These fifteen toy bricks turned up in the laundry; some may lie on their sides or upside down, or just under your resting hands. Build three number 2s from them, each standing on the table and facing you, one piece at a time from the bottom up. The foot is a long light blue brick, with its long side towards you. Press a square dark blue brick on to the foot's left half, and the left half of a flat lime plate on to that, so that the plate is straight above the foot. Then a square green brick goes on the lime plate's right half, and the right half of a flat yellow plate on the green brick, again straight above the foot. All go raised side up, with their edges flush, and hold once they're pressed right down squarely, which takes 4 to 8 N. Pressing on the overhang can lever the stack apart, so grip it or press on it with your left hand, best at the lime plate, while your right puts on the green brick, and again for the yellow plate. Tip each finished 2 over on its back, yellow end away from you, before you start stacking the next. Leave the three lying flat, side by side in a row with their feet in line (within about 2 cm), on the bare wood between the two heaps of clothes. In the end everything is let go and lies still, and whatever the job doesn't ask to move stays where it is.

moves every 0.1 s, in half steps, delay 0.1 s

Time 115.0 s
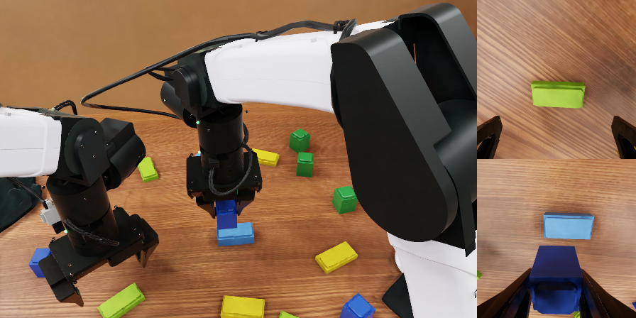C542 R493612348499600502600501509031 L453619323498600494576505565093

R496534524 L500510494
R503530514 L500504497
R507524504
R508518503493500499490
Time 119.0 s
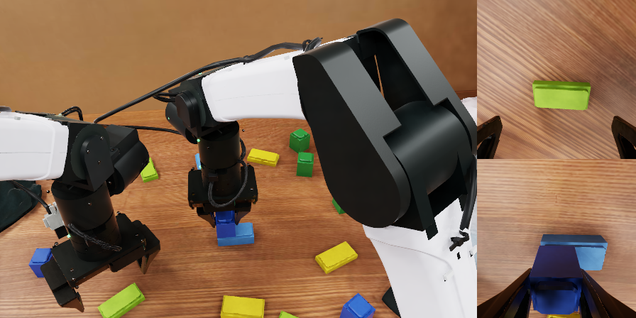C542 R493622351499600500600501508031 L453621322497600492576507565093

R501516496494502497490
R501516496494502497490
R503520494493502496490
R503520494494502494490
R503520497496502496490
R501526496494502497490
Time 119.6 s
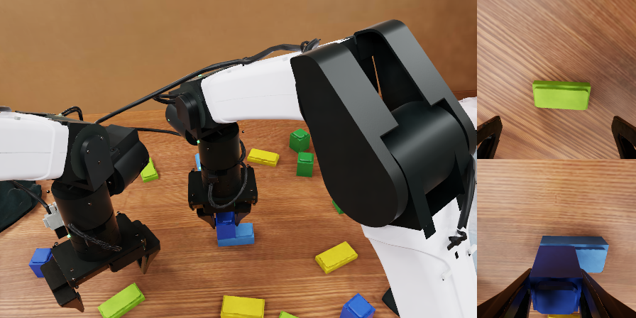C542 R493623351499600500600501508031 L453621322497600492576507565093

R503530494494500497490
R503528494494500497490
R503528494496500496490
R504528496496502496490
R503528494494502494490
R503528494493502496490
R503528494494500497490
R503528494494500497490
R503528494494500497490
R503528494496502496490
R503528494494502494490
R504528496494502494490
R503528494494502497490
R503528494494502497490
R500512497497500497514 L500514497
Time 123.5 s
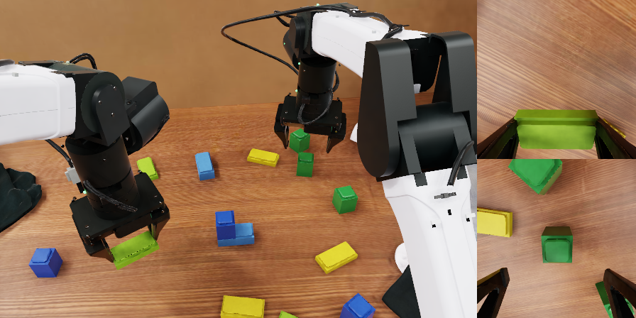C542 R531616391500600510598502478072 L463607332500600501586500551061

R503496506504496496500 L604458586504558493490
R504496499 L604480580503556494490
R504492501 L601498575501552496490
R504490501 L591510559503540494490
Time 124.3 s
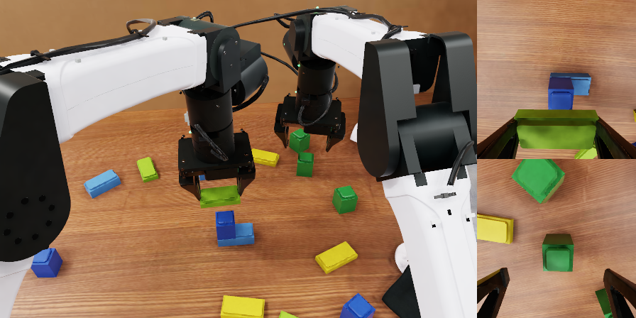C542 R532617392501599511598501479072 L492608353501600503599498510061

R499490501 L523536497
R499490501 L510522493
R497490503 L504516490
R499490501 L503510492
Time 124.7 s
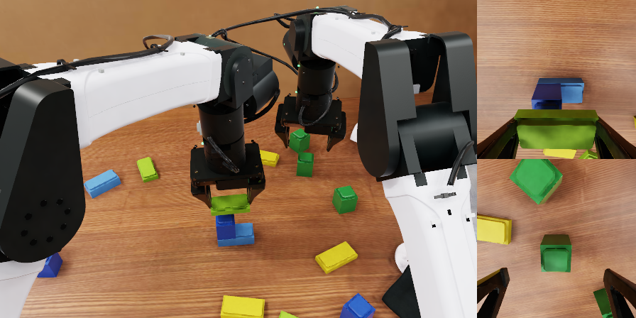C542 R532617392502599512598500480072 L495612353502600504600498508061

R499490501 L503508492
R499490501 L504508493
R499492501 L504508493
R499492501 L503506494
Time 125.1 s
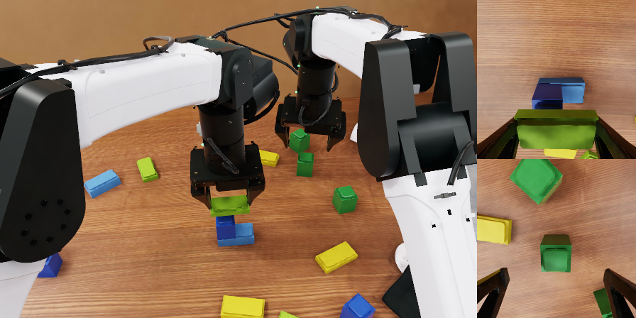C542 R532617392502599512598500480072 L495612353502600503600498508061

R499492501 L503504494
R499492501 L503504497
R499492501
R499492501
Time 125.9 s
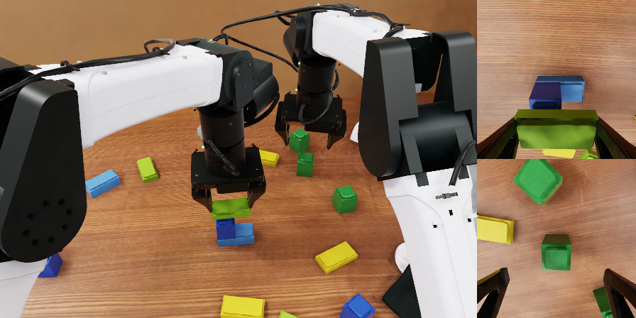C542 R532616392502599513598501480072 L495613352503600502600497509061

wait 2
L501502499
L504504499499500501490
L506506497
L506506497
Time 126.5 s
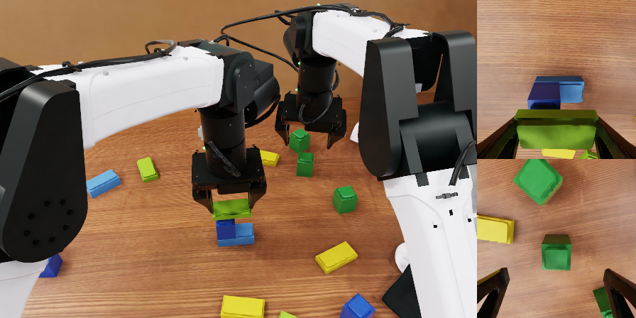C542 R532616392502599513598501480072 L496614352502600501600498509061

L506500500500502500490
L504498501
L504496501
L503496503
L503496503
L503496503
L503496503
L503496503
L503494503
L501494504
L501494504
L503496503
L500496503
L500496503
L501496501
L501498501
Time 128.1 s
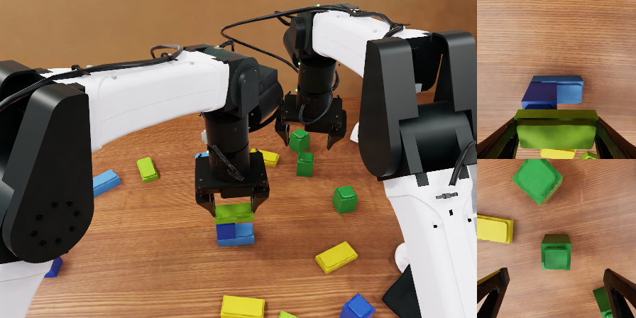C542 R532616392502599512598501480072 L496615352502600501600498508061

L501502501500502500490
L500504500
L500506500
L499510499499502501490
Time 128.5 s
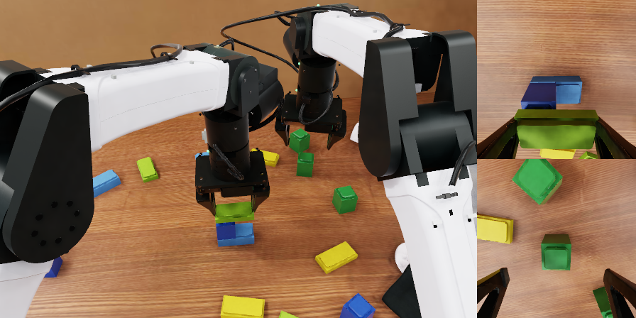C542 R532616392502599512598501480072 L497615352502600501600498508061

L499514499497500503490
L499518499
L499520499496500504490
L497520497
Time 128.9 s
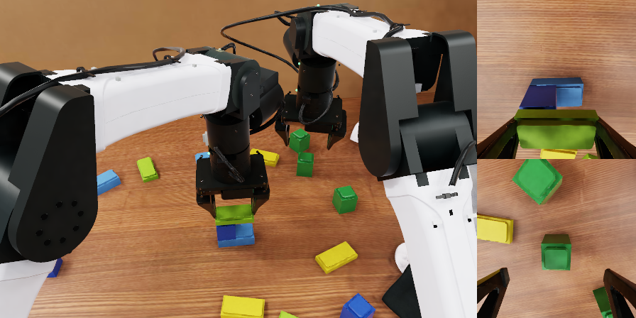C542 R532616392502599512598501480072 L497617352501600500600499508061

L499522496496500504490
L496520493496500504490
L497520494496500504490
L496526493496500504490
L496532493496500504490
L496532493496500504490
L494532491494500506490
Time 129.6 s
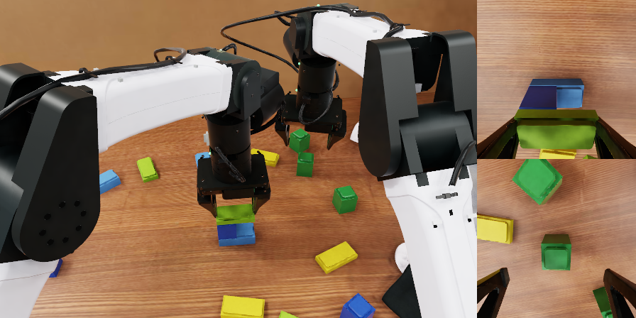C542 R532616392502599512598501480072 L497617352502600500600498507061

L493532490494500506490
L493530490494500506490
L493532490494500506490
L493530490494500506490
L493528490494500506490
L493526490494500506490
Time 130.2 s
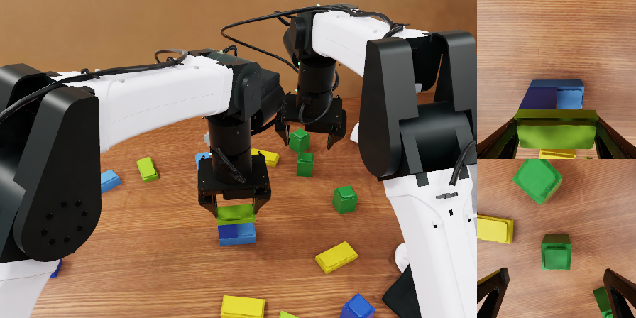C542 R532616392502599512598501480072 L497617353502600501600498507061

L493526490493500504490
L493526490493500504490
L493526490493500504490
L493526490493500504490
L493526490493500504490
L493526490493500504490
L493526490493500504490
L493526490493500504490
L493526490493500504490
R499510499 L496510496497500503514
R497522497 L500496500500500500510
R496540496501498499500 L500494500500500500516
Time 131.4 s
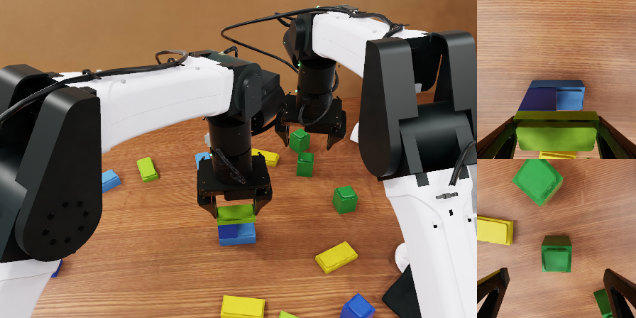C542 R532617393502599513598501480073 L497619352501600500600499507068

R496552499 L501480501503500497509
R499544499 L506436509511500492518
R500532497 L508398514520500486514
R499518499501500499500 L510388516521500485507
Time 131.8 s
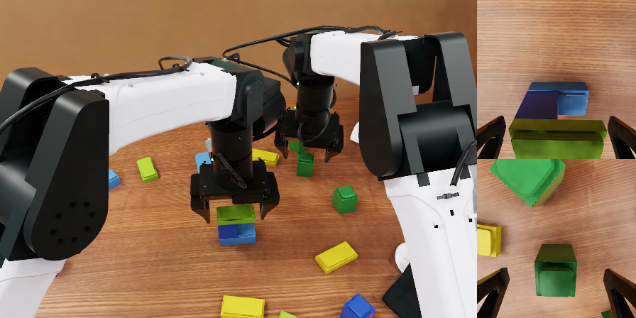C542 R532625393502599514598501480073 L497620352500600499600500507089

R499512496 L510380518526500483500
R499504496500500497486 L510384516523500483500
R497498500501498499486 L506394511519500487500
R499496501501498499483 L501408504523502492500
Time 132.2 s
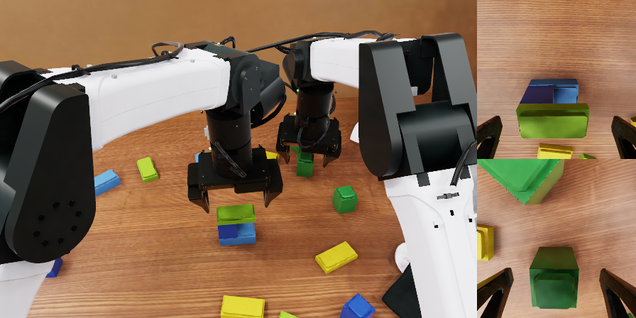C542 R532628392502599514598501480063 L498614353503600503600496507093

R497496500501498499489 L500416500530504493500
R500496500501500499480 L496422487547512499500
R501498501501500499485 L493430482562516503500
R503498503501500499478 L486438472576518509500
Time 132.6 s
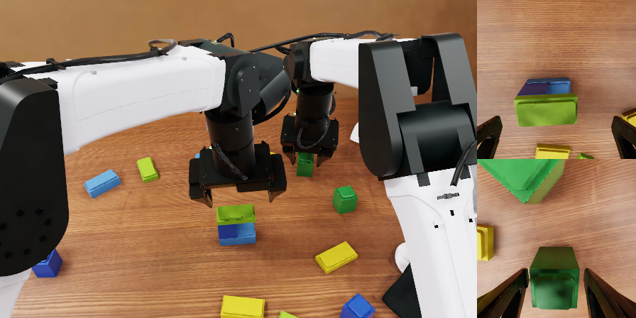C542 R532628392502599514598501480039 L500610352506598516600493502093

R503498503501500499485 L478444471585516512500
R500458506506500500490 L468450473592506514500
R493418510510498502490 L463454477593500515500
R484376501511496500490 L459466478593488515500
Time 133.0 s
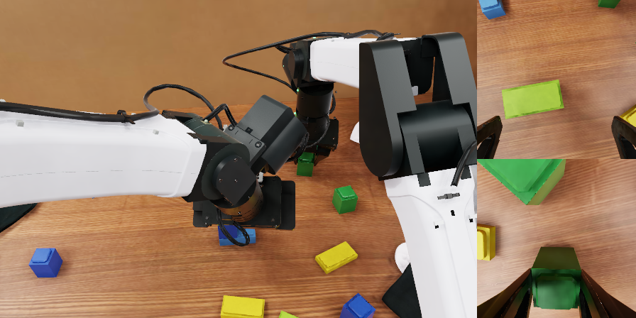C542 R532626391502599513598501480030 L503610346512582556599494488093

R475346500513496502490 L455476480592480514500
R459328467517490503490 L451486481585470512500
R451324436518484504490 L448492484579464509500
R439342400520478506490 L448504492564462511500
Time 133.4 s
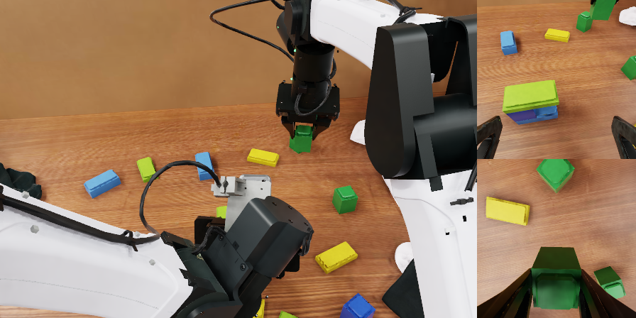C542 R527603387500598517599503484030 L504610341512545589599494490093

R431372380518474507490 L445514492548460512500
R431448375506476503490 L452510514531468512500
R435508385497478500490 L464512529517476509500
R435572405484484496490 L471512531507486510500
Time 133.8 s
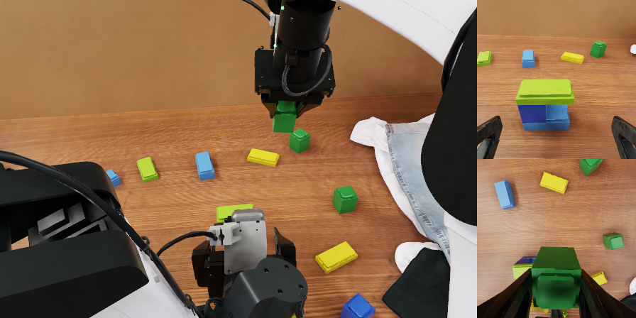C542 R515581367493596528600507500030 L500616341500522598600495501093

R436604420479490493490 L478506532504490507500
R448610453480498491490 L486488525504492501500
R462606476486502491490 L494480520504494499500
R479588496489506491490 L498474518504494496500
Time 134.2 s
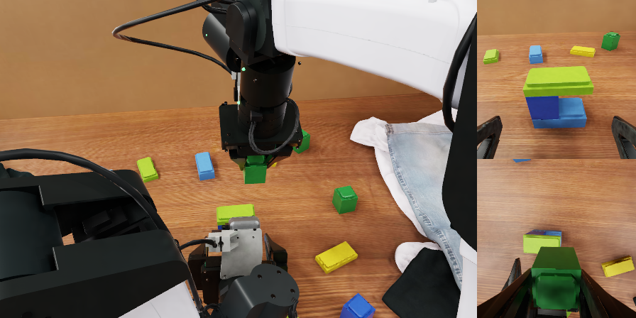C542 R504594354492597521599506509031 L497621343496521598600501504093

R490586496486506489490 L498472518504494496500
R499566499487506490490 L500472517506494494500
R503548500492504491490 L500472517506494494500
R504536501493502493490 L498476513504496496500
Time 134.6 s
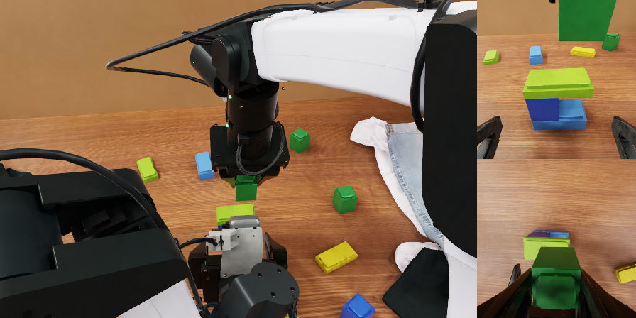C542 R501601353494598518600505507031 L497621344495521598600501505093

R503534500493502493490 L498478510504496496500
R503532500493502493490 L499482507
R503532500493502493490 L500482503
R501528501494502494490 L501484501
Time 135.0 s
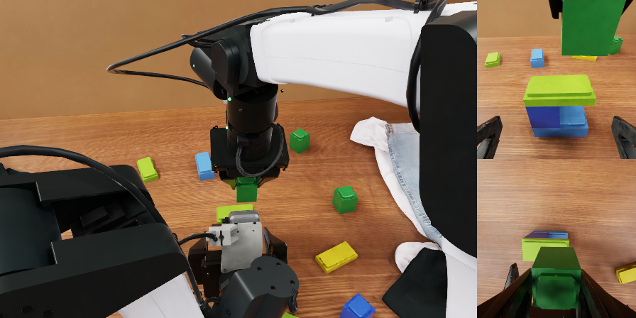C542 R502602353495598518600504506031 L497620345494520598600501506093

R501518501 L501488501
R500508500 L500492500
hold
hold
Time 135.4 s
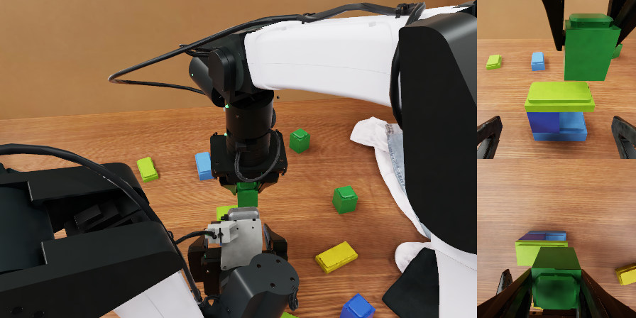C542 R502605353497599516600502506031 L497618345494519598600499507093

hold
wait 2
L500506514506500500500
L501510527513498502500
L497528537513498510500
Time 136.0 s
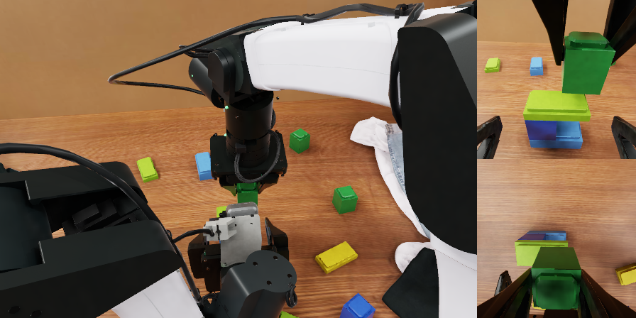C542 R502605353497599516600502506031 L498614347494515599599493507093

L495554535507498521500
L496548521500500523500
L501536510497504520500
L506526500496506513500
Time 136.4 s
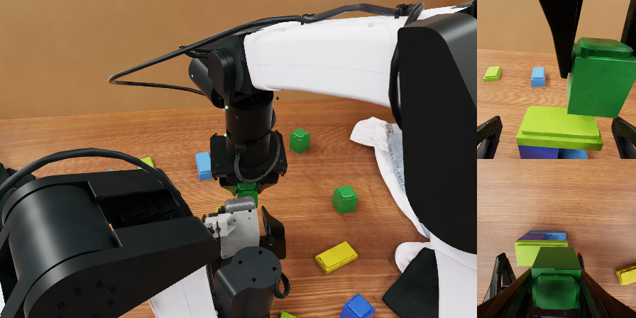C542 R502605353497599516600502506031 L496616352491507599599494510093

L506530500496506510500
L506532500494506508491
L506532500494506508491
L506534500494506508487
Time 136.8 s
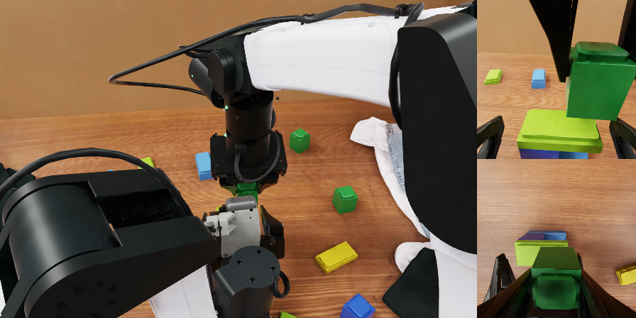C542 R502605353497599516600502506031 L496616352491507599599496510087

L506528500496504507491
L506518500497504503485
L503506500499502501489
L503502500500500500480
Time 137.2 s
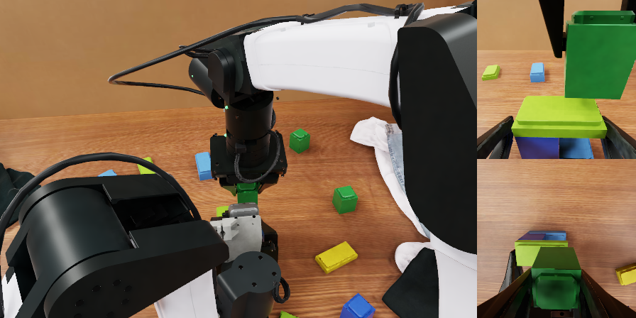C542 R502605353497599516600502506031 L497620352492508599600499508069

L500502500500500500485
L500504500500500500490
L499504499500500500491
L499504499500500500491
L499504499
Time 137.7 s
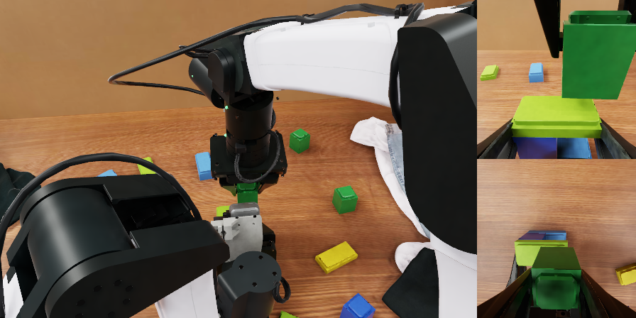C542 R502605353497599516600502506031 L497620352492508599600499508061

L499504499
L499504499
L499504499
L499504499
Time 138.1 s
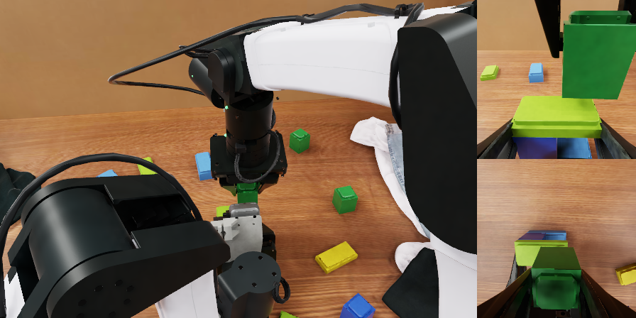C542 R502606353497599516600502506031 L497620352492508599600499508061

L499504499
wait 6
R499504499499498499490
R497510497
R496512496
R496512496499496499490
R497510497
R499508499
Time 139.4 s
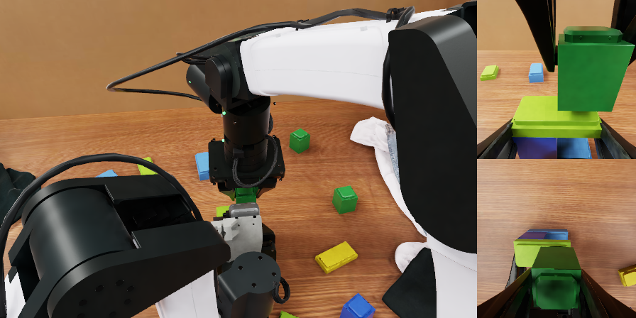C542 R501607352497599515600502507031 L497620352492508599600499508061

R500504497
hold
hold
hold
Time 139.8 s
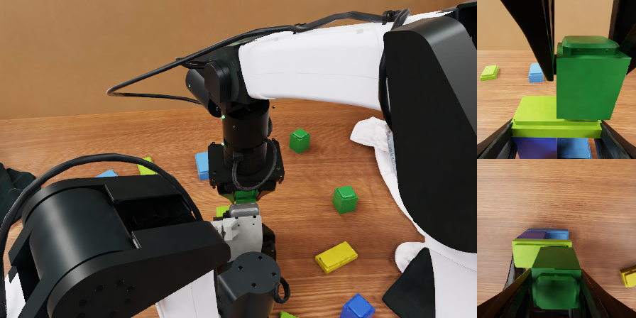C542 R501608352498599514600501507031 L497620352492508599600499508061

hold
R500500503
R500504503
R500506503499498499490
R500506500
R501508499
R500508500496498499490
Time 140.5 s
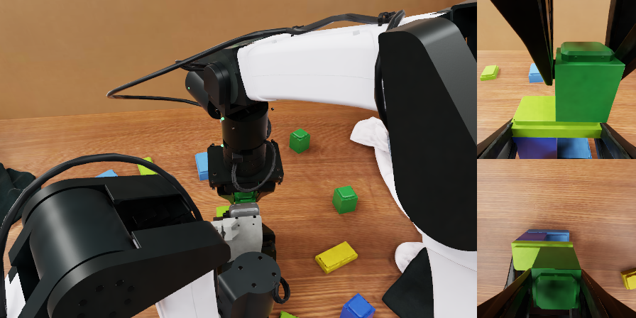C542 R501609352498599514600501507031 L497620352492508599600499508061

R501512499
R501514499496498499490
R501516499494498497490
R503520497493498496490
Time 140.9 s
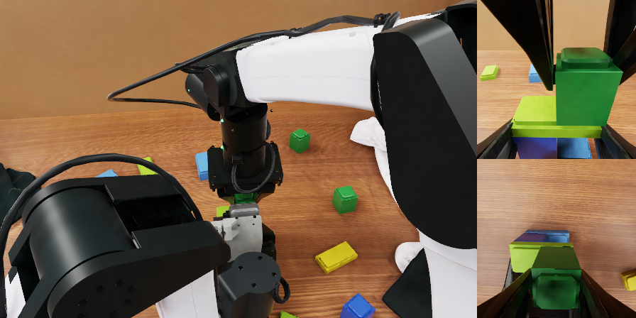C542 R501610352498599514600501508031 L497620352492508599600499508061

R503520497494500497490
R503516497494500497490
R503522497494500497490
R503528497494500497490
R503528497494500497490
R503528497494500497490
R503528494494500497490
R504528496494500497490
R504528496494500497490
R504528496494500497490
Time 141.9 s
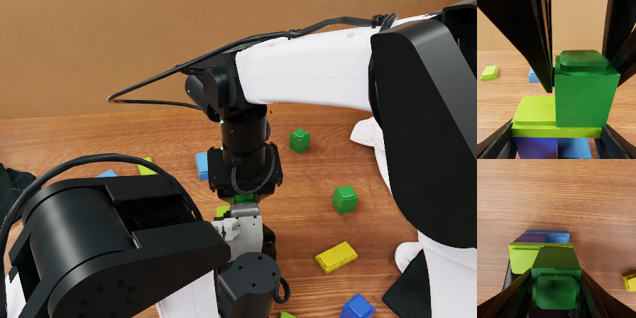C542 R501611352498599513600501508031 L497620352492508599600500508061

R504526496494500497490
R504526496494500497490
R503526494494500497490
R504526496494500497490
R504526496494500497490
R504526496494500497490
R504526496494500497490
R501512499496500499514 L500498500500500500531
R499496501500500500509 L500496500500500500531
R499496501500500500515 L501480501501500499518
R499490501501500501509 L508454506507500493500
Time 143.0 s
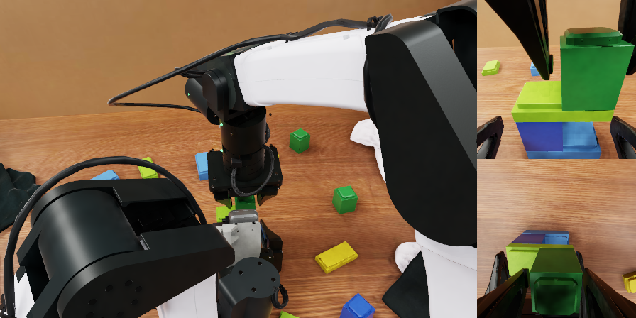C542 R501612352499599513600500508042 L496623351492510599600502508090

R496448507511500509527 L511436492509502492500
R494406511521500516523 L516418479510502490500
R494394511524500516511 L516388456509502489500
R493392510525500517500 L520362435511502486500
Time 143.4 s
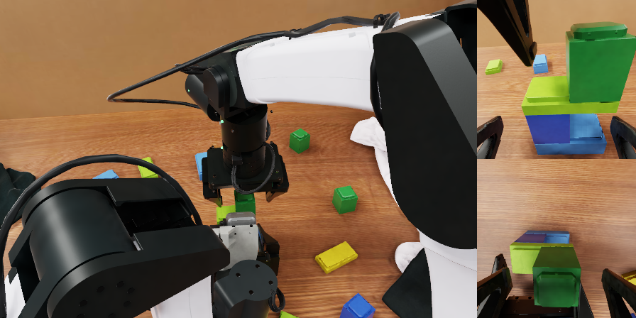C542 R501609353497599516600502508070 L495622349493512599600505506090

R496408507518500513500 L514362400506506483500
R496420504511500509500 L506380374502508484500
R494422497508492506500 L487408370493516482500
R493416493508486506500 L476428381489520474500
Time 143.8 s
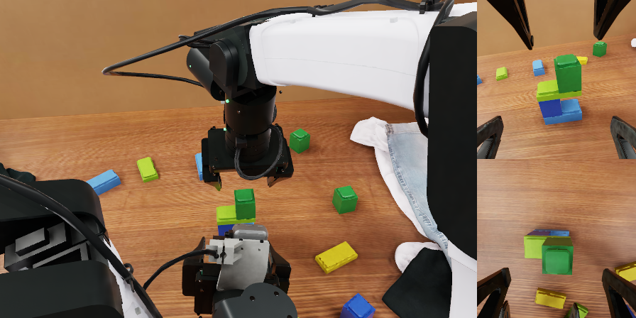C542 R501600352494598520600504508070 L497611331502518598599512496090

R493426473506462500500 L447448432483522472500
R493434459503444497500 L434462472479522470500
R493452445499424493500 L419478520478528477500
R496466439496414493500 L412486553479534481500
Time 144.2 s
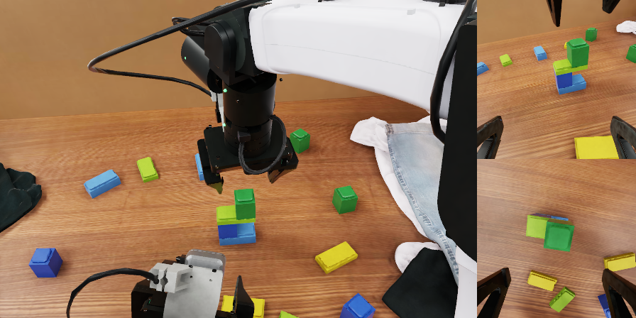C542 R502596347496599515597500526070 L484608319513530595599507485090

R496476436493406493500 L416488571486538491500
R499488431490404490500 L431484573493544499500
R499498428489402491500 L454482559497544503500
R499504428487402493500 L468480545500542503500
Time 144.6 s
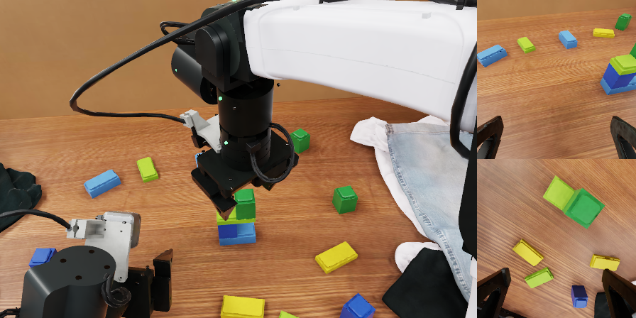C542 R501596338499600508575495566070 L461611332516543589599499484090

R502528431485404493500 L491472525506538500500
R502550434480406491500 L501466513508530500500
R502566436482418496500 L514460509514524500500
R496570445486430500500 L517452511517518500500
